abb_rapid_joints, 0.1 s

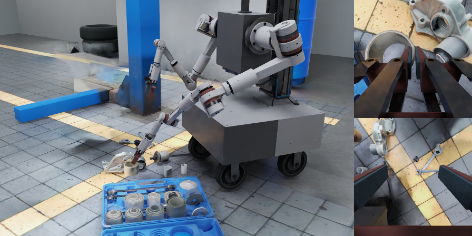R joints 113 -72 -80 -118 21 126 2, 396 -402 360, 28 1 -96, -1 -100 -1, 78. L joints 24 99 38 -54 -51 28 -63, 566 -81 106, 39 -34 -86, -64 -77 1, 5. Camera 935 1620 980, -32 -88 -34, -94 34 0
T_ROB_R: MoveAbsJ [113.3,-72.4,-80.5,-118.2,20.7,126.3,1.8], vmax, fine, tool0;
T_ROB_R: g_MoveTo 78.1;
T_ROB_L: MoveAbsJ [24.3,99.5,37.5,-54.4,-50.8,27.6,-62.6], vmax, fine, tool0;
T_ROB_L: g_MoveTo 5.4;

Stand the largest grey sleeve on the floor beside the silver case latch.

T_ROB_L: MoveAbsJ [24.3,99.5,37.3,-54.3,-51.0,27.7,-62.2], vmax, fine, tool0;
T_ROB_L: g_MoveTo 0.0;
